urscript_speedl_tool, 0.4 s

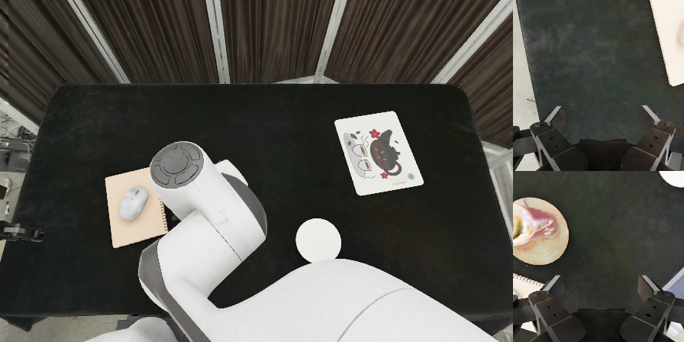R -102 671 142, -1 100 -1, 63 -1 -78, 85. L -552 704 117, 0 100 0, 100 0 -4, 84. Camera 854, 0 93 37, 100 0 0

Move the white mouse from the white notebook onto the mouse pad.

speedl(in_tool([-0.098, -0.087, 0.046, 0.00, 0.00, -0.27]), a=5) # right
rq_move(0) # right
speedl(in_tool([0.001, 0.000, 0.000, 0.00, 0.00, 0.00]), a=5) # left
rq_move(1) # left
